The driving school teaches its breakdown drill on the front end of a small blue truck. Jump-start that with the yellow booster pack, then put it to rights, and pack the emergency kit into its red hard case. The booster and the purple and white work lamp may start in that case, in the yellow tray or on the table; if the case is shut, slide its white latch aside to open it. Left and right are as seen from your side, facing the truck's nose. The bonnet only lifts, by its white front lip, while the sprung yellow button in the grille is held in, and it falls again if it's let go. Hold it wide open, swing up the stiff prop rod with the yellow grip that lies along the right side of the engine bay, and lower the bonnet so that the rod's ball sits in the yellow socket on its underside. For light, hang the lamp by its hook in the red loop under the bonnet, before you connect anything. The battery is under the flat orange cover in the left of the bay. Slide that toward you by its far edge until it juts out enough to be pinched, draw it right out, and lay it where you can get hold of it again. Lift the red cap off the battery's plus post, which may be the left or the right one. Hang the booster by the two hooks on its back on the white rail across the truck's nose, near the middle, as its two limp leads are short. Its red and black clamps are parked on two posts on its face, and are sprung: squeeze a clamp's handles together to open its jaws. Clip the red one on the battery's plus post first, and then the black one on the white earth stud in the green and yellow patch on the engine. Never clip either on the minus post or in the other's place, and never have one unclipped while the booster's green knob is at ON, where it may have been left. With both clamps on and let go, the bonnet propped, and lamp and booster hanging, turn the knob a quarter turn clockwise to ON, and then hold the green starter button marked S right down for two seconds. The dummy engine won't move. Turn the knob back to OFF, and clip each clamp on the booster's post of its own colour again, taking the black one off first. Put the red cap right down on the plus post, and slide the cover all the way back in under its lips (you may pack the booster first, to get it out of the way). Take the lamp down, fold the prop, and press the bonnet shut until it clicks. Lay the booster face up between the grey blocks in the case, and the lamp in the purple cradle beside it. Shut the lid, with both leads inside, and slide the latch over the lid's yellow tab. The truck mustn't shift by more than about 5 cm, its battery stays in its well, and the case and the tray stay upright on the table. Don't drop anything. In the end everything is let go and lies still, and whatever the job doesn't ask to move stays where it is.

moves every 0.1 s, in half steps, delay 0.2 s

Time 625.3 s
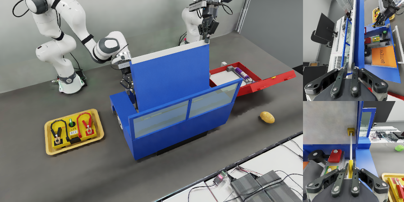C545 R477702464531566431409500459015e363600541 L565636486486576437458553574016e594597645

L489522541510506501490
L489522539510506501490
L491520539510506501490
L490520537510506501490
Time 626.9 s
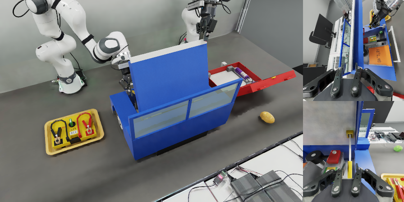C545 R477702463530565430408499460039e363600540 L564637491484577439460552575039e597597648

R503504508 L496514498
R501504508 L496508496
R500504506 L496502494
R498504506 L496500494
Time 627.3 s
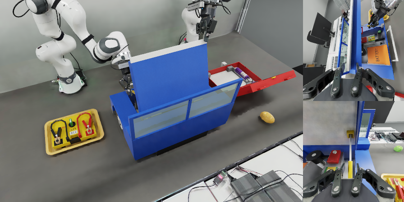C545 R477702463530565430409499459042e363600540 L564638493484578440460550577042e597597649

R496504504 L496500494
R496504502 L496500494
R493494511 L500488500
R489484519 L504476504500500502500
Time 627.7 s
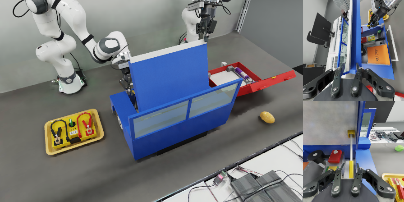C545 R477702464531565431409500459042e363600540 L564638493484579440460550577042e597597649

R480464535 L513458517502498504500
R474448554 L524440528506498506500
R470444556 L543450547512490505500
R467448552 L560468562516482505500
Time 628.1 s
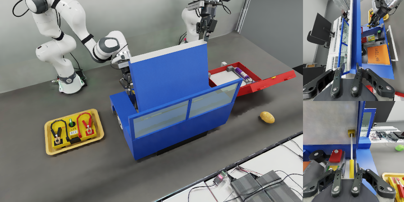C545 R477701466532565431409501459042e362600542 L565637493484579440460550577042e598597649

R470462534498500506500 L552484551512482505500
R475478520501502508500 L556504552514476501500
R480490507501502508500 L560522554516472499500
R486496503501502508500 L568536562518468499500
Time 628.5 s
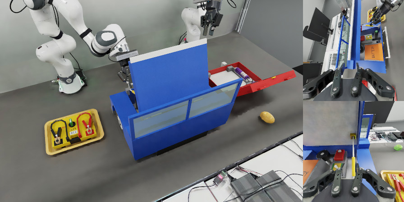C545 R475694472533565431409503458042e357599549 L571633500484582445455543578042e601597653

R488498503500502506500 L573542565518466499500
R488498503500502506500 L577544567516466499500
R492496505 L577544569516466499500
R494496504 L556530554510474499500
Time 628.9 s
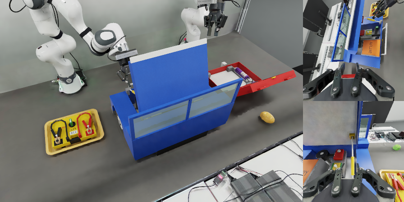C545 R474694473532565432409502459042e355598550 L580638507491587452445536575042e602598657

R496496502 L556530552510474497500
R496496500 L560534554512470497500
L568542560514466497500
L555532546510474497500
